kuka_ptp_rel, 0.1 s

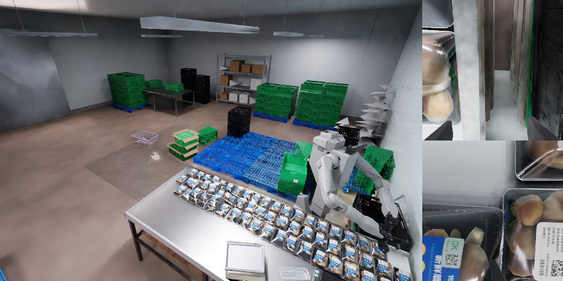R joints -68 -46 95 77 -84 -42 -5, 705 -229 105, 35 21 -91, 49 -87 -1, 0. L joints 57 18 -78 -72 -28 -9 80, 604 -52 103, -4 -6 -100, -48 88 -3, 53. Torso joints -221. Base. Camera 959 -2043 1727, -79 42 -45, 47 88 0

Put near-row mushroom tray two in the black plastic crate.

R: PTP_REL {A1 0.58, A2 0.33, A3 0.34, A4 -1.06, A5 0.50, A6 0.23, A7 0.39}
L: PTP_REL {A1 -0.08, A2 -0.27, A3 -0.15, A4 1.13, A5 -0.23, A6 -0.30, A7 -0.64}
L: GRIP(54.3)
